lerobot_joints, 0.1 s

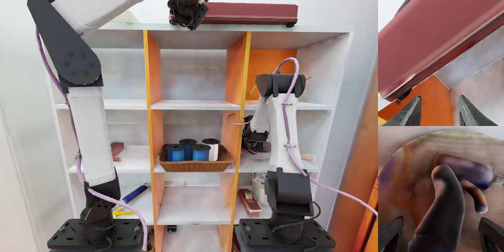R joints -9 117 54 31 10 5, 500 -325 366, 80 -30 -52, -34 -94 1, 70. L joints -60 88 126 -45 -60 31, 290 15 890, 100 1 -6, -3 -80 -61, 33. Camera -299 13 676, 97 -1 -24, -1 -100 1
{"right_j1.pos": -8.5, "right_j2.pos": 117.1, "right_j3.pos": 54.5, "right_j4.pos": 31.1, "right_j5.pos": 10.0, "right_j6.pos": 5.5, "right_grip.pos": 78, "left_j1.pos": -59.7, "left_j2.pos": 87.9, "left_j3.pos": 126.2, "left_j4.pos": -45.0, "left_j5.pos": -59.9, "left_j6.pos": 31.4, "left_grip.pos": 37}

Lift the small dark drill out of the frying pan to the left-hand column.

{"right_j1.pos": -8.5, "right_j2.pos": 117.2, "right_j3.pos": 54.6, "right_j4.pos": 31.0, "right_j5.pos": 10.3, "right_j6.pos": 5.9, "right_grip.pos": 31, "left_j1.pos": -59.7, "left_j2.pos": 87.9, "left_j3.pos": 126.2, "left_j4.pos": -45.0, "left_j5.pos": -59.9, "left_j6.pos": 31.4, "left_grip.pos": 37}
